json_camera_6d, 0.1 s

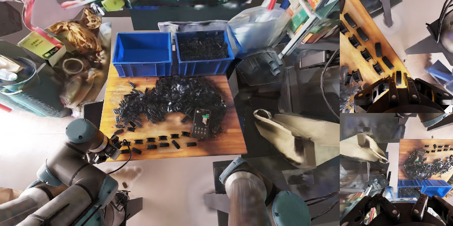R 410 -135 451, -5 -4 100, -100 4 -5, 88. L -275 190 735, -2 45 89, -52 76 -40, 30. Camera 768, 2 -46 -89
{"right": {"position": [0.410, -0.135, 0.451], "rotation": [0.042, 0.998, 0.044, -0.998, 0.044, -0.046], "gripper": 0.088}, "left": {"position": [-0.275, 0.190, 0.735], "rotation": [0.855, 0.471, -0.217, -0.518, 0.756, -0.401], "gripper": 0.030}}

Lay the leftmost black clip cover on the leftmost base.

{"right": {"position": [0.410, -0.135, 0.451], "rotation": [0.042, 0.998, 0.044, -0.998, 0.044, -0.046], "gripper": 0.088}, "left": {"position": [-0.275, 0.192, 0.739], "rotation": [0.856, 0.470, -0.216, -0.517, 0.756, -0.401], "gripper": 0.027}}
